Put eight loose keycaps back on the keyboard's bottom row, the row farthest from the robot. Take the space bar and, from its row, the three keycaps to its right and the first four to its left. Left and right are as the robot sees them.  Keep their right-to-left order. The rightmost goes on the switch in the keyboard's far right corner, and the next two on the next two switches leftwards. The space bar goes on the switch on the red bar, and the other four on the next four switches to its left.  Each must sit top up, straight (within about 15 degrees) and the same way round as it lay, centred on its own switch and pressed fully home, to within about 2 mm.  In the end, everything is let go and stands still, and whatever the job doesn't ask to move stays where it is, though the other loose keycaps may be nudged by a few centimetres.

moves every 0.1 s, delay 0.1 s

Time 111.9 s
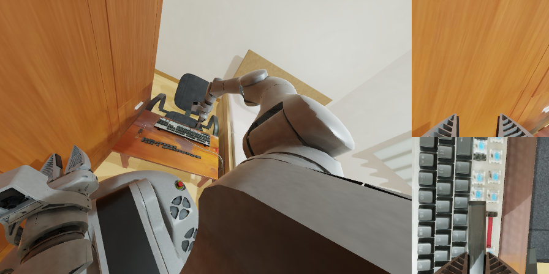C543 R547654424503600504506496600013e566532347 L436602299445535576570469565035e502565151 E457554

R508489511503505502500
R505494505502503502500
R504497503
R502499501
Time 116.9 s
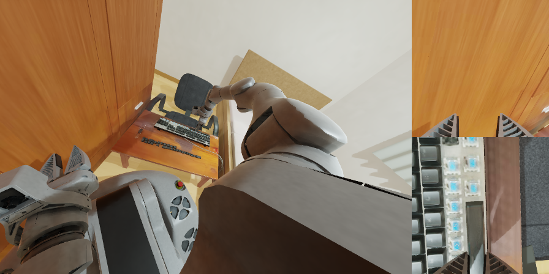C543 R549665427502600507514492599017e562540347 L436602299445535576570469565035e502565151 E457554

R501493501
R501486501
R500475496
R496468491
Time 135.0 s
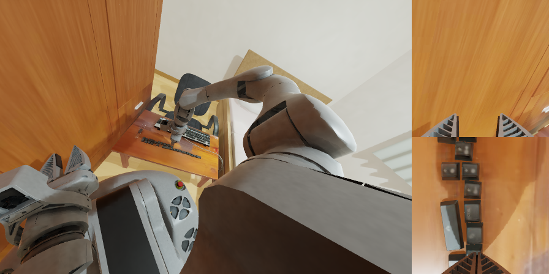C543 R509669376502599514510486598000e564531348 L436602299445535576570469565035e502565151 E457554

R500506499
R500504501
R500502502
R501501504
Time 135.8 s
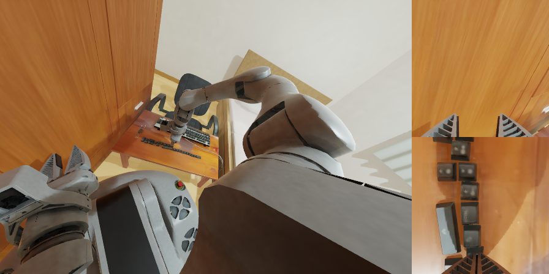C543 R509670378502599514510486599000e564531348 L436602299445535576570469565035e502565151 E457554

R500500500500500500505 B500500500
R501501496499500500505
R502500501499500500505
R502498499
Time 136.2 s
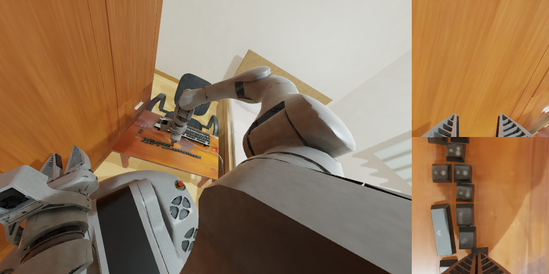C543 R508670378502599514510486599000e564531348 L436602299445535576570469565035e502565151 E457554

R502496500
R502496499500501499525
R504497498500501499525
R502498498500500500515
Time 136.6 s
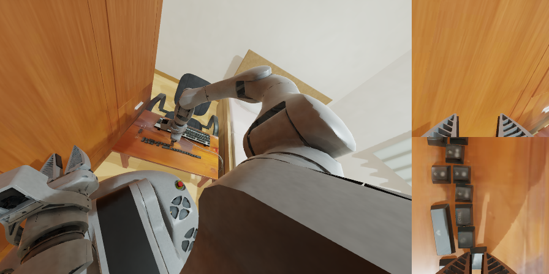C543 R508669378502599514510486598022e564531348 L436602299445535576570469565035e502565151 E457554

R502498499
R502499500
R503500500
R503501499
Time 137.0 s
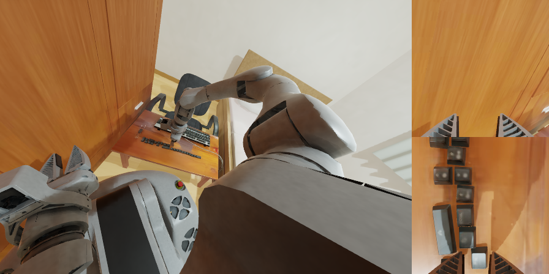C543 R508668378501599514510486598023e564530348 L436602299445535576570469565035e502565151 E457554

R503501499
R502501499
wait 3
R501501502499498499500
R501501504499496499500
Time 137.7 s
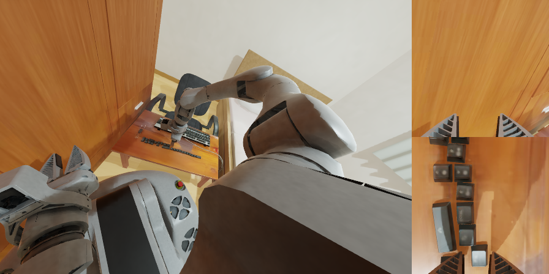C543 R509669378502599513509487599023e564530348 L436602299445535576570469565035e502565151 E457554

R500501505501497499500
R499501502
R499502501
R499503499
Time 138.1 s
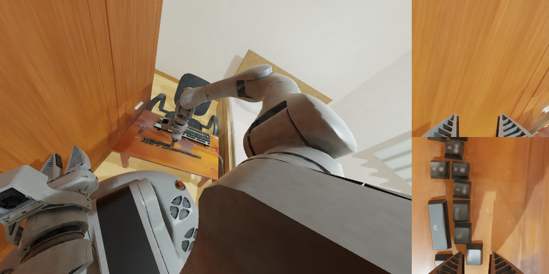C543 R509668379502599514506486599023e564530348 L436602299445535576570469565035e502565151 E457554

R499505499
R499505500
R499505500
R499505500
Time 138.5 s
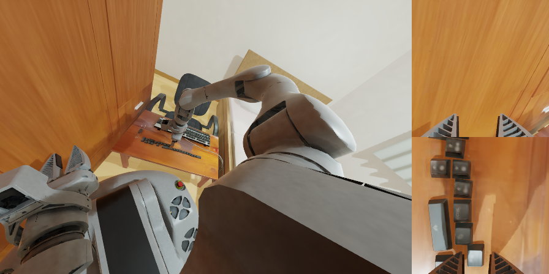C543 R509670379502599514506486599023e563531348 L436602299445535576570469565035e502565151 E457554

R499504500
R498503500
R498502500500500500495
R498501500500500500495
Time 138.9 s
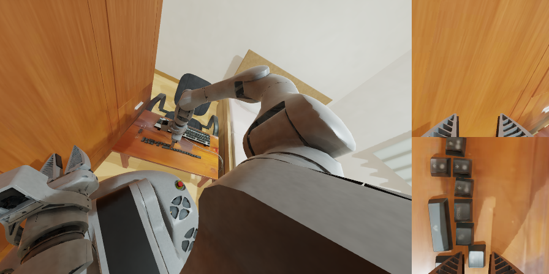C543 R510671379503599514506486599022e563531348 L436602299445535576570469565035e502565151 E457554

R498501500500500501494
R498501499500500501494
R498501500500500500495
R499500501500500500495
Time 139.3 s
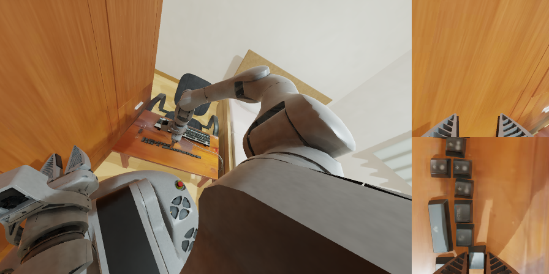C543 R509671379502599514507486599014e563531348 L436602299445535576570469565035e502565151 E457554

R500500500500500500495
R500500500500500500495
R500500500500500500507
hold
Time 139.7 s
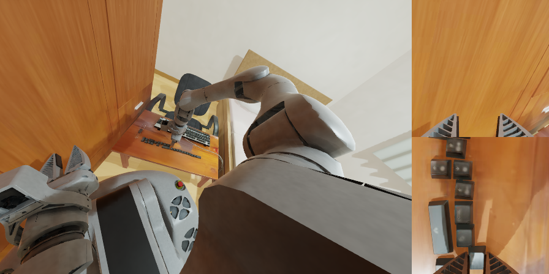C543 R509671379502599514507486599013e563531348 L436602299445535576570469565035e502565151 E457554

hold
hold
R500494502
R500487503
R501475505
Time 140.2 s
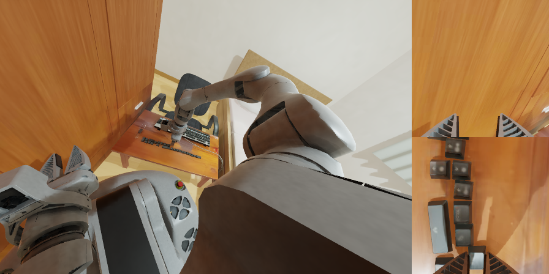C543 R509669380502599514507486599013e564529348 L436602299445535576570469565035e502565151 E457554

R502466506
R504459514
R506456522499501500500
R511465535
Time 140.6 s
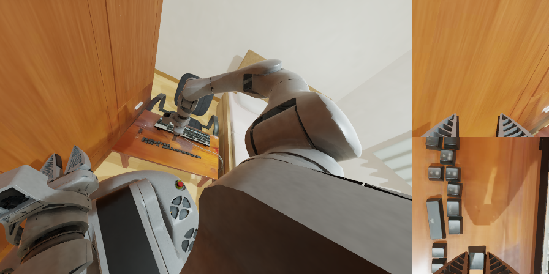C543 R510654383502599512507488599013e566524348 L436602299445535576570469565035e502565151 E457554

R514475546
R516487549500502500500
R515494550
R517501550499501500500
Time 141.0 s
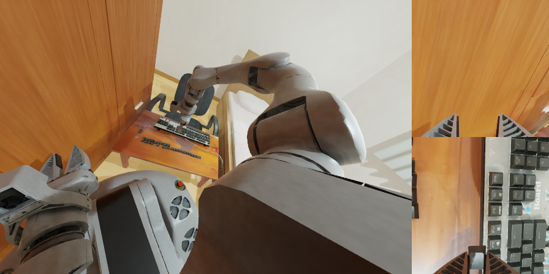C543 R515647403502599512509488599013e565520348 L436602299445535576570469565035e502565151 E457554

R518506548
R518509546499501499500
R518512543
R514516536
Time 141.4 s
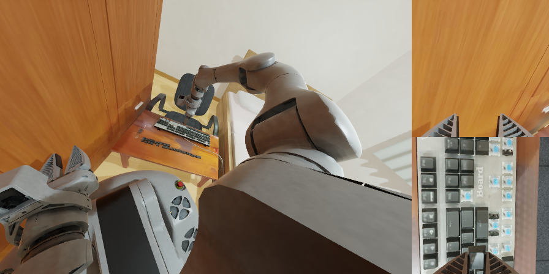C543 R522649422502599511511489599013e558526350 L436602299445535576570469565035e502565151 E457554

R510519529499500500500
R507523516
R504526507
R501523500
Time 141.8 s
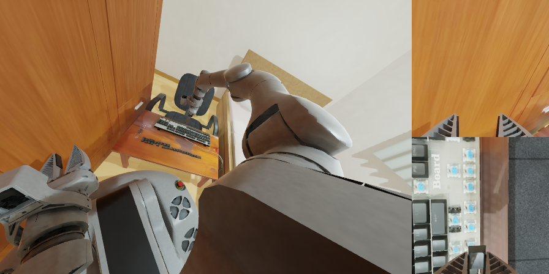C543 R526656431502599511511489599013e551536350 L436602299445535576570469565035e502565151 E457554

R499517498
R498510497
R498505497
R497502498
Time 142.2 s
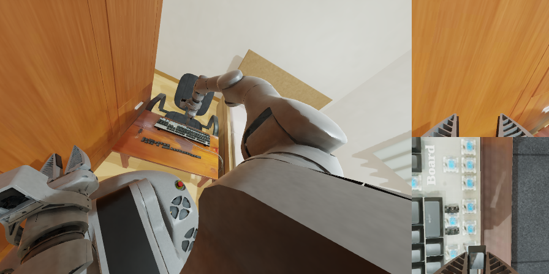C543 R526660430503599510511489599013e549541350 L436602299445535576570469565035e502565151 E457554

R497501499
R497501498
R497501498
R498501499
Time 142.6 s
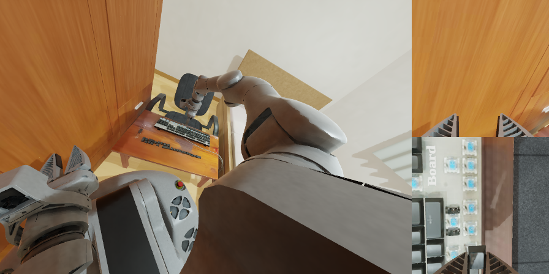C543 R525660430503599510510490599013e549541349 L436602299445535576570469565035e502565151 E457554

hold
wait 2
R501502499
R502504498501501500500
R502505498
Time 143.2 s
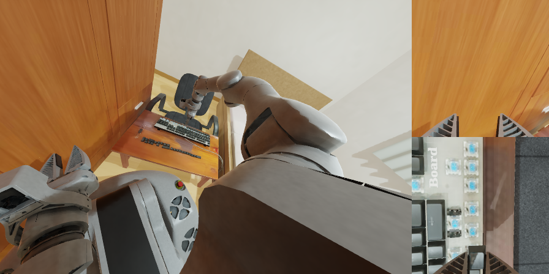C543 R525661429502599510510490599013e549541349 L436602299445535576570469565035e502565151 E457554

R503503500
R502502502
R502503501
R502504501
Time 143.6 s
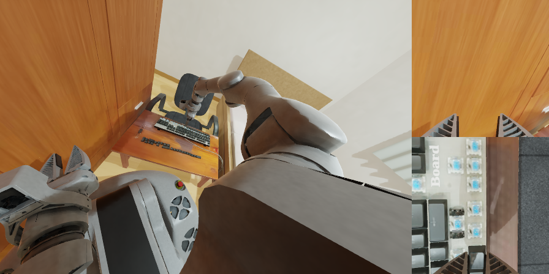C543 R526662429502599511511489599013e550541349 L436602299445535576570469565035e502565151 E457554

R501504500
R500505499
R500505499
R500505499
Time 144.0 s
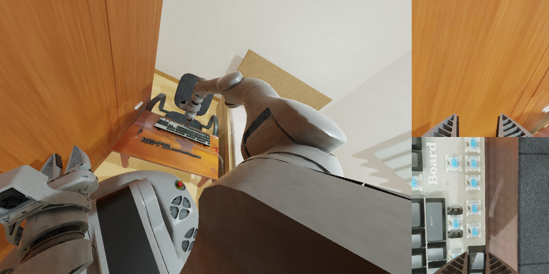C543 R526664429502599511511489599013e550542349 L436602299445535576570469565035e502565151 E457554

R500504499
R500504498
R500504498
R500504498
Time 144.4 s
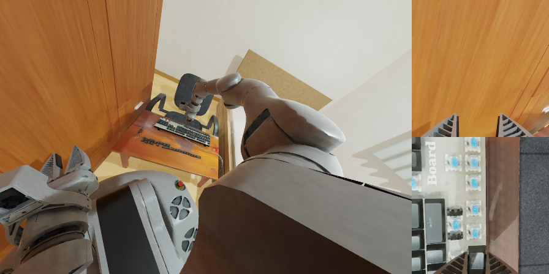C543 R526665429502599511511489599013e549543349 L436602299445535576570469565035e502565151 E457554

R500503498
R500502499
R500502499
R500502498
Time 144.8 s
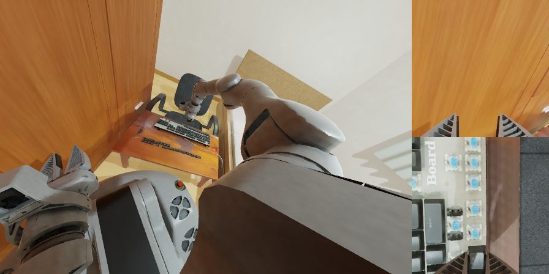C543 R526665429502599511511489599013e549543349 L436602299445535576570469565035e502565151 E457554

R500502498
R500502498
R500502498
R500502499
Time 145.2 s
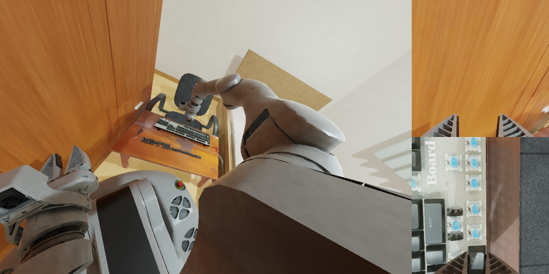C543 R526665429502599511511489599013e549543349 L436602299445535576570469565035e502565151 E457554

R501502499
R501502498499500500514
R500501498499500500506
R500494500
R500488500
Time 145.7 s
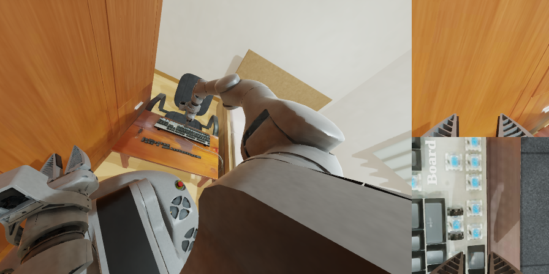C543 R525665429502599510511490599020e550542349 L436602299445535576570469565035e502565151 E457554

R501475498
R502467494
R494468481502500500500
R488474468
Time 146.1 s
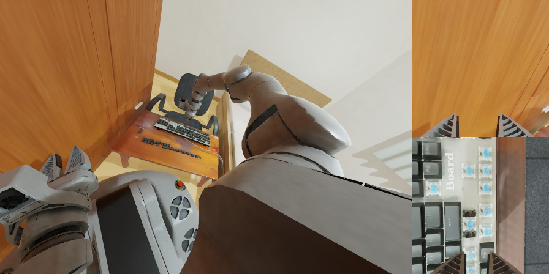C543 R523656424502599510511490599020e555532350 L436602299445535576570469565035e502565151 E457554

R484482457502500500495
R484487456502499499495
R486492454501499499494
R486494454501500499495
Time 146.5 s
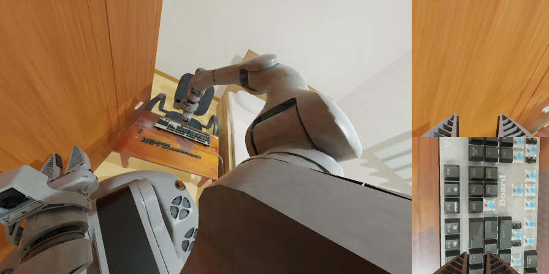C543 R516651405502599512509488599013e563523349 L436602299445535576570469565035e502565151 E457554

R485496454501500500495
R483497454501499500495
R485502456501499500495
R485506458
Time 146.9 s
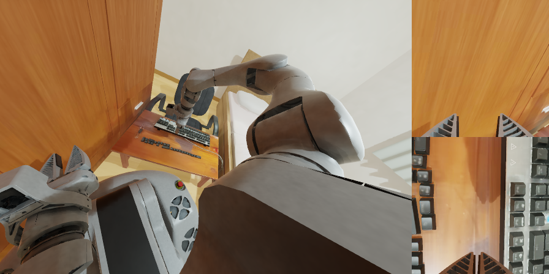C543 R508650387501599513509487599000e566522348 L436602299445535576570469565035e502565151 E457554

R491516467
R495524476
R498527487
R500526494
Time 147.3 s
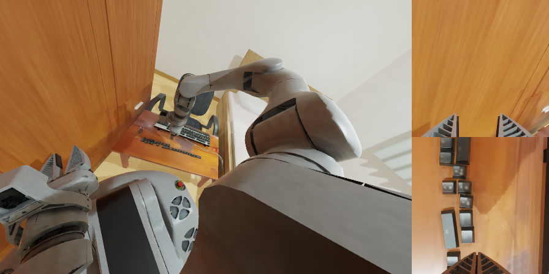C543 R505658376501599513509487599000e564525348 L436602299445535576570469565035e502565151 E457554

R501520500
R501514502
R500507504
R500503504
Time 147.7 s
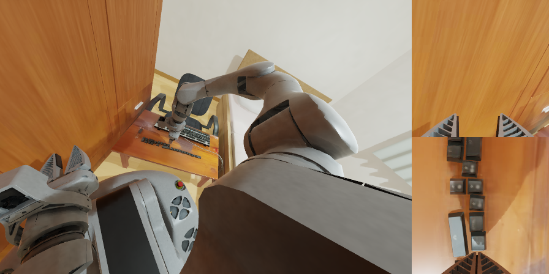C543 R505664375502599512509488599000e563528349 L436602299445535576570469565035e502565151 E457554

R500500504
R500500504
R500500504
R500500504
R500500503
R500500502
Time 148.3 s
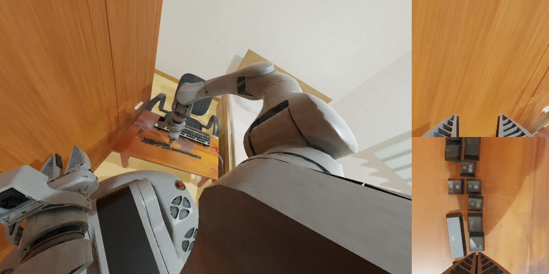C543 R505664376502599513509487599000e562528349 L436602299445535576570469565035e502565151 E457554

hold
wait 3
R498504501501499499500
R496507501501498499500
R496508499
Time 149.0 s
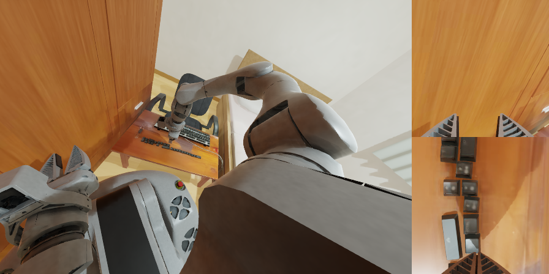C543 R504665377502599515507485599000e561529349 L436602299445535576570469565035e502565151 E457554

R496508499
R497510499499499500500
R498507498
R500506497
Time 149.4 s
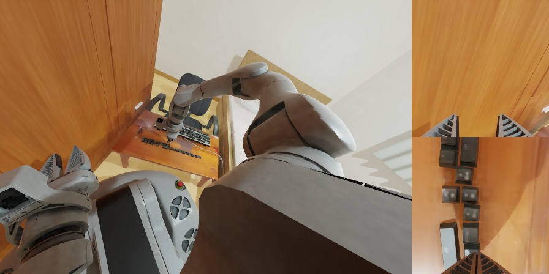C543 R503668377502599515506485599000e559531349 L436602299445535576570469565035e502565151 E457554

R500507497
R500507497
R500505498
R501503500
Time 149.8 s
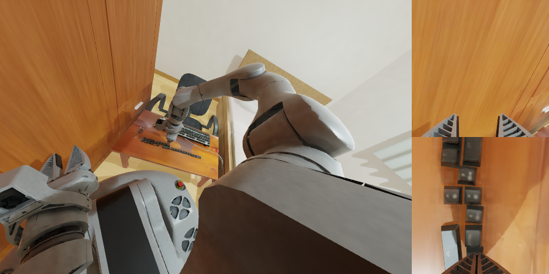C543 R503670377502599514506486599000e558531349 L436602299445535576570469565035e502565151 E457554

R501502502
R501502503
R502501505
R503501506
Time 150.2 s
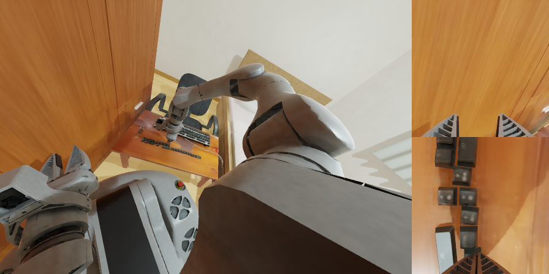C543 R502670379502599514506485599000e558532350 L436602299445535576570469565035e502565151 E457554

R504501506
R504501506
R505501506
R504499503
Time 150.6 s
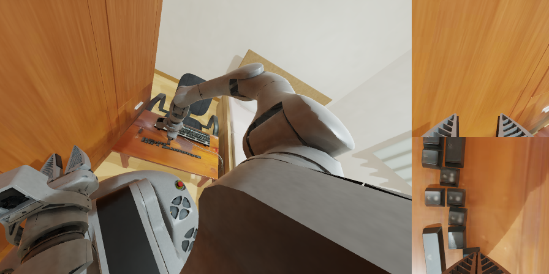C543 R502670382502599514506486599000e558532350 L436602299445535576570469565035e502565151 E457554

R504497500
R503496497500499500525
R504496495500500499525
R504498497500500499517
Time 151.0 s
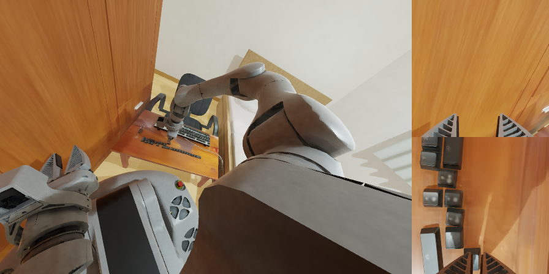C543 R502669382501599515505485599021e558531350 L436602299445535576570469565035e502565151 E457554

R504499498
R503499499
R503500499
R503500498
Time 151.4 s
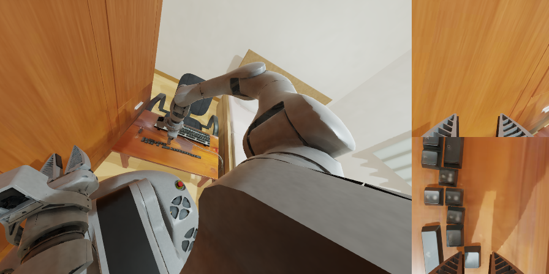C543 R502668382501599515505485599023e558531350 L436602299445535576570469565035e502565151 E457554

R503500498
R503500499
R503501499
R502501500
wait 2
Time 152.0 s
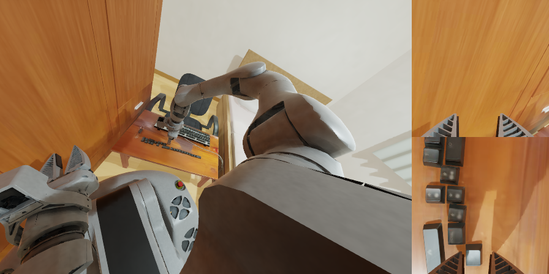C543 R503668381502599515505485599023e558531350 L436602299445535576570469565035e502565151 E457554

hold
R500501499
R499501499500498500500
R499503499
R498504498
R497504499
R498505499
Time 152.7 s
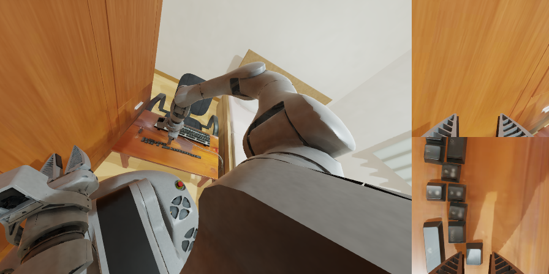C543 R503669381502599515504485599024e558531350 L436602299445535576570469565035e502565151 E457554

R498505499
R497505499
R497504500
R497503501
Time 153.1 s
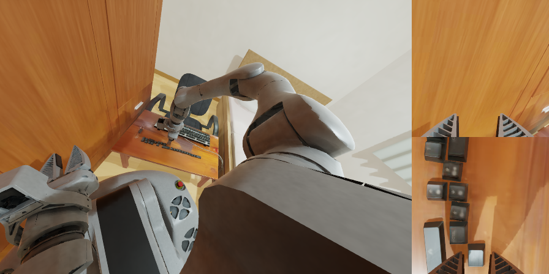C543 R504671381502599514504486599024e558531350 L436602299445535576570469565035e502565151 E457554

R497502501500500501495
R497501500500500501495
R497501499500500501494
R497501499500500500494
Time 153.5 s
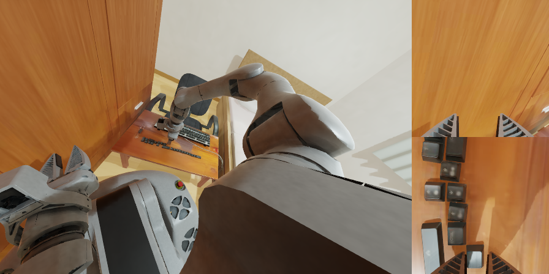C543 R504671381502599514504486599018e558532350 L436602299445535576570469565035e502565151 E457554

R497501499500500500495
R497500500500500501495
R498500500500500501495
R498500500500500500495
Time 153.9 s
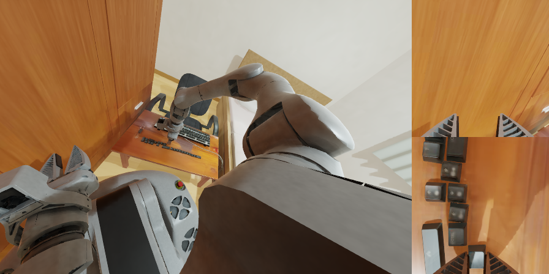C543 R503671381502599514504486599014e558532350 L436602299445535576570469565035e502565151 E457554

R498500500500500500507
hold
hold
hold
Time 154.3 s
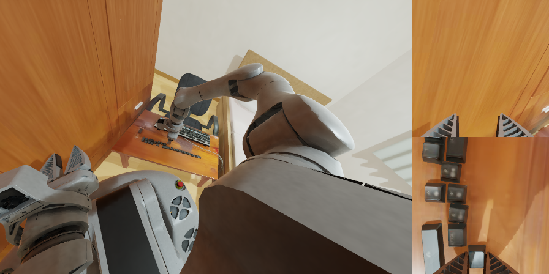C543 R503671381502599514504486599014e558531350 L436602299445535576570469565035e502565151 E457554

R499493500
R500486501
R500473504
R501465506
R505459513500501500500
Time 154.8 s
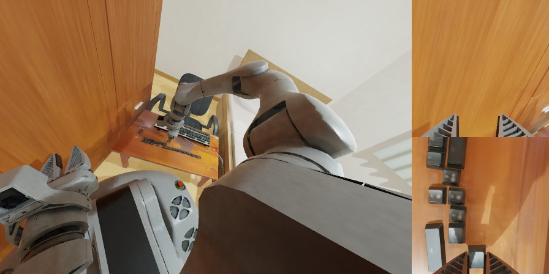C543 R502663382501599514504486599014e560527349 L436602299445535576570469565035e502565151 E457554

R508455520500502500500
R512464535
R515475545501502500500
R517487551
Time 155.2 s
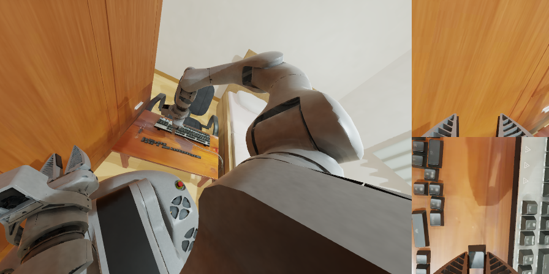C543 R507649393502599513506487599014e562521349 L436602299445535576570469565035e502565151 E457554

R517493552501502500500
R518500551
R520505549500502499500
R520509546
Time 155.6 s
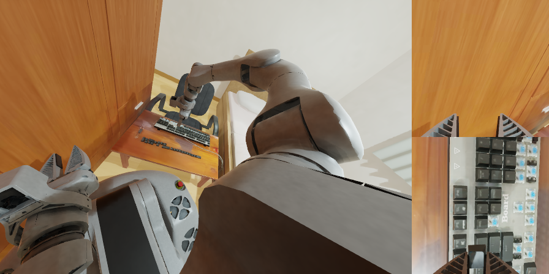C543 R513648413501599514509486599014e559522350 L436602299445535576570469565035e502565151 E457554

R519510544500502499500
R516515536
R512519530
R507523517
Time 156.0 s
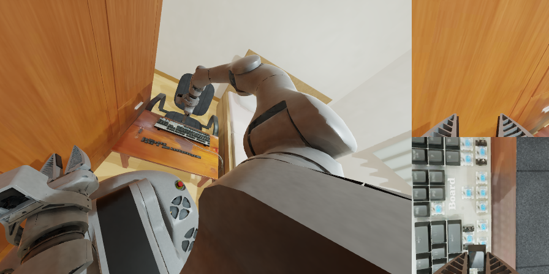C543 R518652429502599514511486598014e552530351 L436602299445535576570469565035e502565151 E457554

R504525507
R501521500
R500516499
R499508499
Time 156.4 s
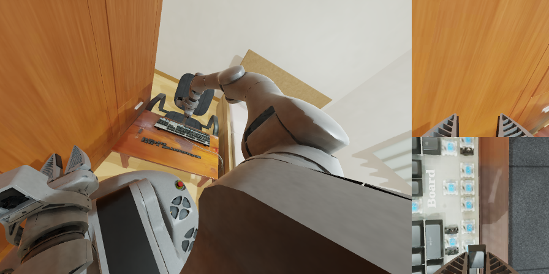C543 R520660431503599514511486598014e548538350 L436602299445535576570469565035e502565151 E457554

R499503498
R499501498
R499500499
hold
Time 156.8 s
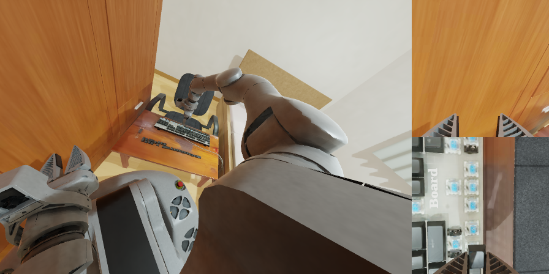C543 R520661430503599514510486598014e547539350 L436602299445535576570469565035e502565151 E457554

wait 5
R501502501
R502503500
R501505499
R500506498
